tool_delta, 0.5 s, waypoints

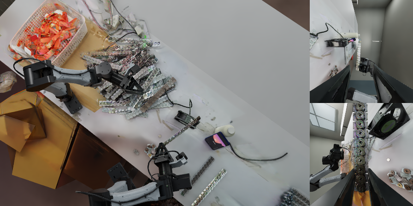R 35 1126 -20, -9 44 89, 35 85 -39, 30. L -66 1099 233, 89 2 -46, 2 -100 1, 52. Camera 1323, 0 99 16, 100 0 0

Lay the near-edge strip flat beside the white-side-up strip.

R473559434463486475470 L497502496499499501499
